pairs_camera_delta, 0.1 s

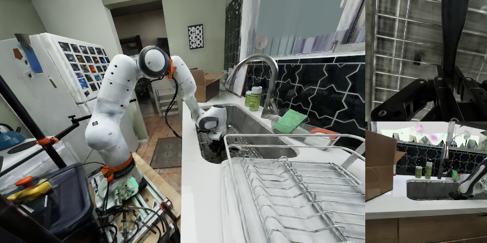R 244 223 795, 12 90 42, 98 -18 9, 17. Camera 627, -13 -89 -43

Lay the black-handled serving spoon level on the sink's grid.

position x=+4 y=+3 z=+0 rotation rx=+0.4 ry=+0.3 rz=+0.3 grip=-17
